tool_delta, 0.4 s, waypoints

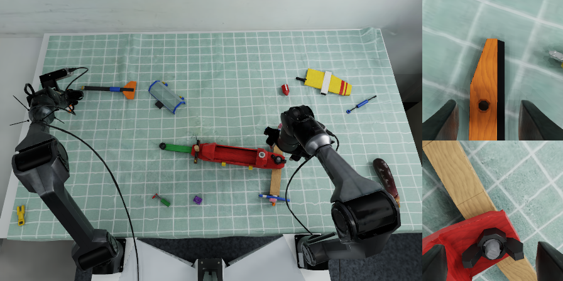R 225 826 281, 8 100 -1, 80 -7 -60, 59. L -516 903 499, -18 87 46, 93 0 36, 39. Camera 928, 0 93 36, 100 0 0

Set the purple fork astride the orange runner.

R500500500500500500501 L500499514500500500501
